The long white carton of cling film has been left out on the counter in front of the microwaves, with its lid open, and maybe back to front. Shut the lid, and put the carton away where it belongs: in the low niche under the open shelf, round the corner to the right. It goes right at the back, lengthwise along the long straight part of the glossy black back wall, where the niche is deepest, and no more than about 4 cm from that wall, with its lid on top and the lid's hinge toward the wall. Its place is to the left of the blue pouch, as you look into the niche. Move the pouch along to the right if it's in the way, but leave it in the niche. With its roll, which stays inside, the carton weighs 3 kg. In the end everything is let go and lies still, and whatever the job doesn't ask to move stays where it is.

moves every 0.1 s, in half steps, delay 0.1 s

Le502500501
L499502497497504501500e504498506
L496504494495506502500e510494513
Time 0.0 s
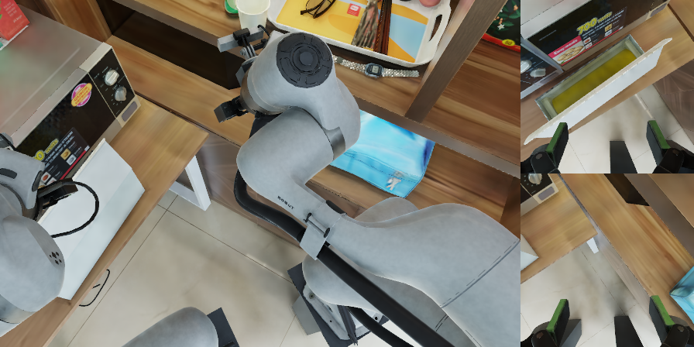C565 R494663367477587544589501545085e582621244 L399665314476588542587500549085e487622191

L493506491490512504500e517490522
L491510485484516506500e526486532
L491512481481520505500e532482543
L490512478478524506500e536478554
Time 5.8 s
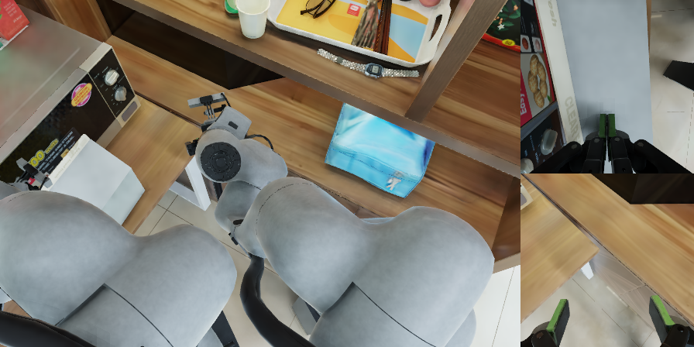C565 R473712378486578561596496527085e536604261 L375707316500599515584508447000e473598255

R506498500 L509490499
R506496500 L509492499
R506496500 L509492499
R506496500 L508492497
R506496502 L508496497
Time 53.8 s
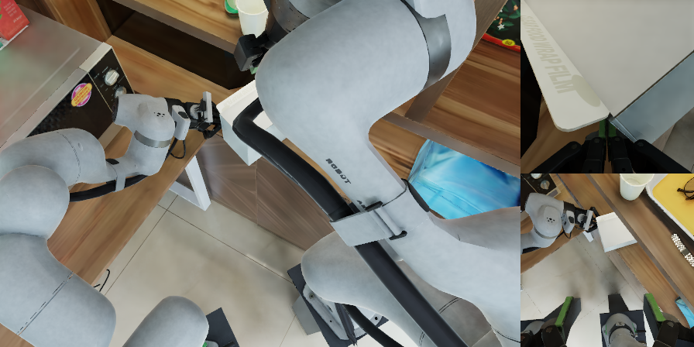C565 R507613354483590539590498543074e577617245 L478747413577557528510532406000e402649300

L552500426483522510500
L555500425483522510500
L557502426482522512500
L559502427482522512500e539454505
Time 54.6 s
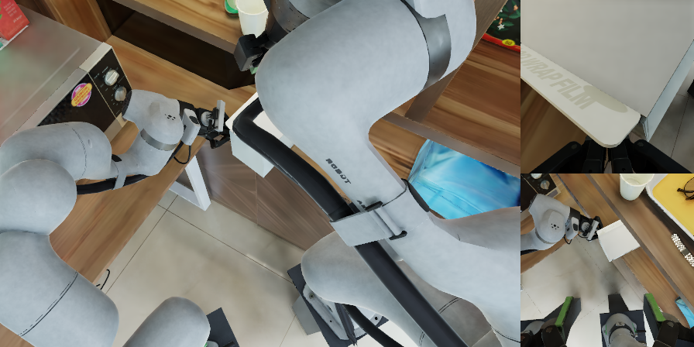C565 R507613354483590539590498543074e577617245 L486747400575565513494526404000e408640300

L566500430485522511500
L565500432486522512500
L566498434485520511500
L568498435485516511500
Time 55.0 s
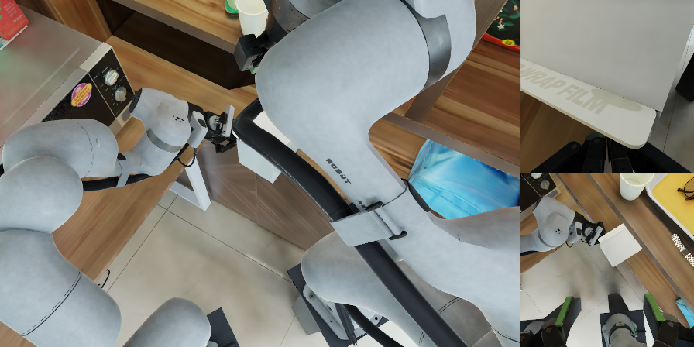C565 R507613354483590539590498543074e577617245 L491747395574567507488523404000e411637300

L567498437485514509500
L569498438485514509500
L570500440485512509500
L572500441486512507500
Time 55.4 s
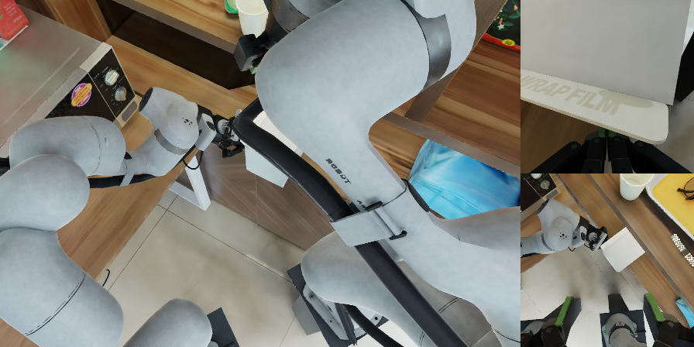C565 R507613354483590539590498543074e577617245 L496747389572570502484520403000e414634300

L574500442488512508500
L576500443488510508500
L575498445488510508500
L577498445488510508500
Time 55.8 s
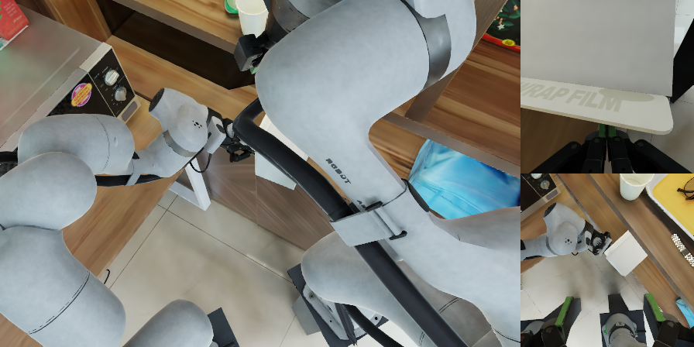C565 R507613354483590539590498543074e577617245 L502747385570571498481516403000e417632301

L576498447488510508500
L574498453490510509500
L565496458491508507500
L545496469493506506500
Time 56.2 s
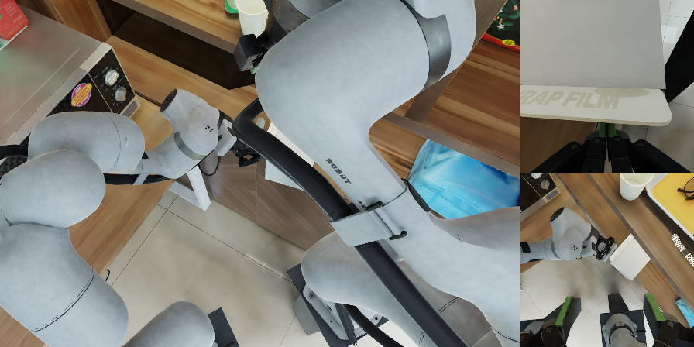C565 R507613354483590539590498543074e577617245 L508748380569573494478513403000e420630301

L528496479493506506500
L517496485494506504500
L512496488494506504500
L506494492494504504500
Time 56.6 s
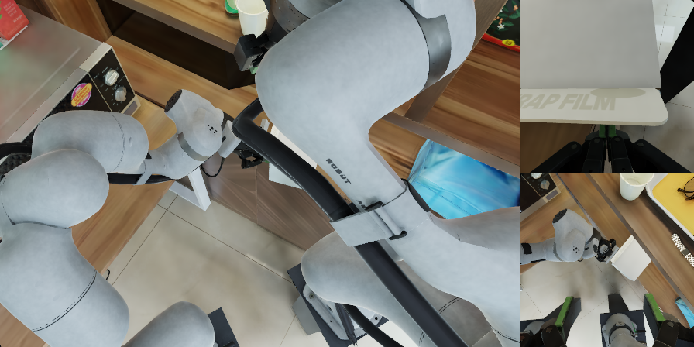C565 R507613354483590539590498543074e577617245 L509748379568573493477512403000e421630301

L500494494496504505500
L499494497496504505500
L501492498497504503500
L500490500497504503500
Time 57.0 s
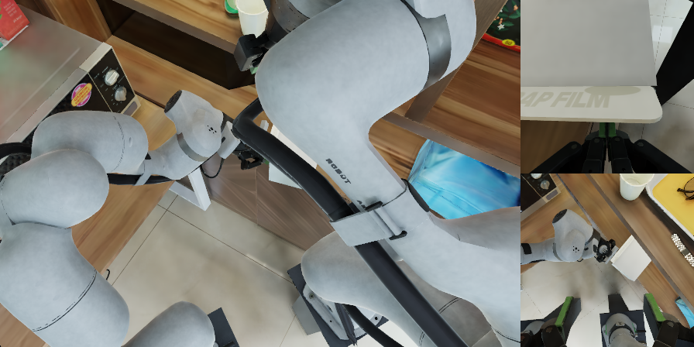C565 R507613354483590539590498543074e577617245 L509749378568573492477511403000e421630301

L502490501498504504500e511492500
L504488502e511492500
L504488502
L504488502
L506488502
